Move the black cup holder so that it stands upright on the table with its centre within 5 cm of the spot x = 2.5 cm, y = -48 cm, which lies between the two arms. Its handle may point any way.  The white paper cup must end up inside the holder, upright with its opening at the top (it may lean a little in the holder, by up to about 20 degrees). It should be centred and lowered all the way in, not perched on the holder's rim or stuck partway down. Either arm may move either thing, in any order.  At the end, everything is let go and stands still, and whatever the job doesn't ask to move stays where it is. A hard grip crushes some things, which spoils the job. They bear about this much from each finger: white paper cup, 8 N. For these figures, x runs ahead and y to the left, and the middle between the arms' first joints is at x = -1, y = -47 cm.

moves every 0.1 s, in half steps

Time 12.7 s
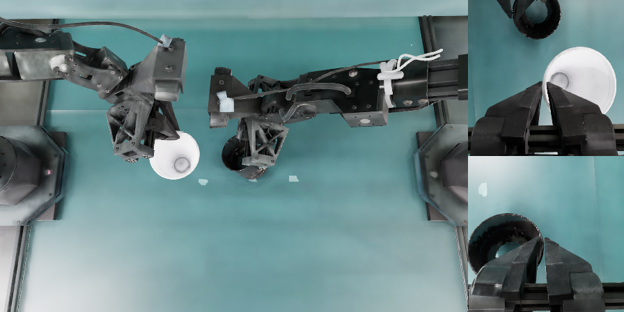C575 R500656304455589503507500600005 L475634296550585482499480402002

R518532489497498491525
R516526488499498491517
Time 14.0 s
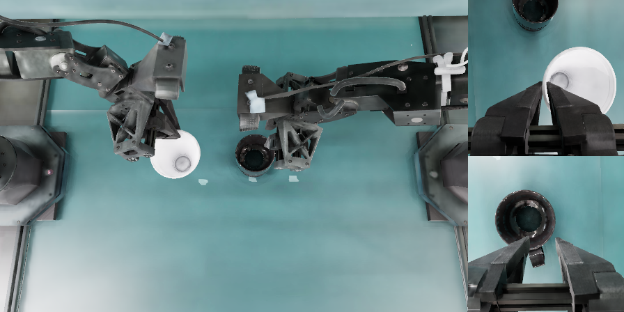C575 R514646300460592502505500600026 L476633297551584482499480402002

R562450496 L530504505
R566454497 L546506508500498500500
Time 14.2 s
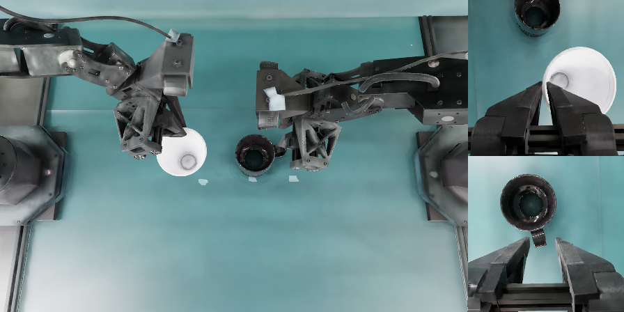C575 R518643299460591502505500600026 L478633297551584483499480402002

R570456497 L558506509499496502500
R566460497 L560506508
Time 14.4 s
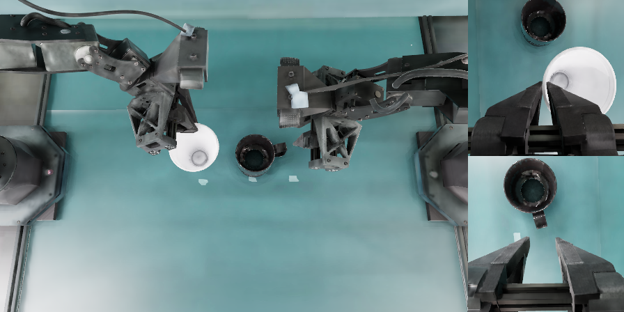C575 R526638298459591502505500600026 L484633300551584484502480402002

R555468498 L559506506499498502500
R544476499 L556506503
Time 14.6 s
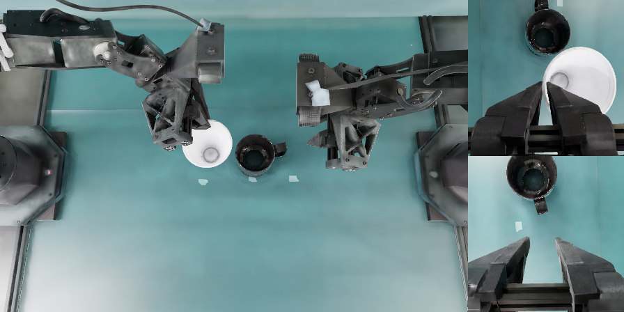C575 R529636297459591502504500600026 L488633301551584484504479402002

R538482499 L550504501
R529484501 L540504498502502501500
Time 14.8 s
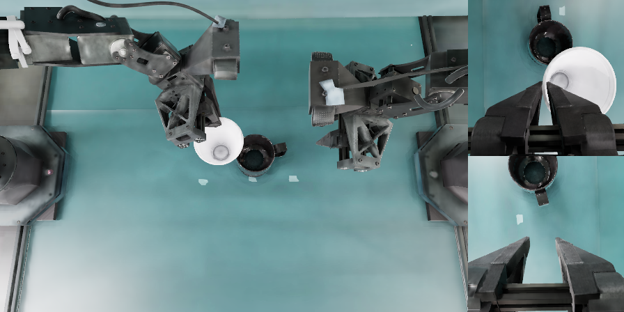C575 R533634297459591502504500600026 L492633302552584484504479402002

R520490502 L529504494
R509494505 L525504493
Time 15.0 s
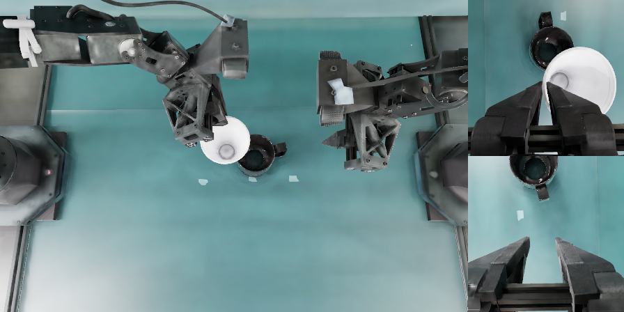C575 R535633296459591502504500600026 L495633302552584485504480402002

R505500506 L523504494
R501502504 L520504496499500502500
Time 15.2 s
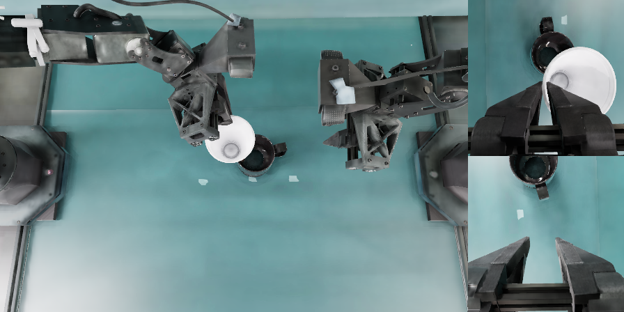C575 R535633297459591502505500600026 L497633303552584485505480402002

R500500506 L519502493
R498500506 L517502493
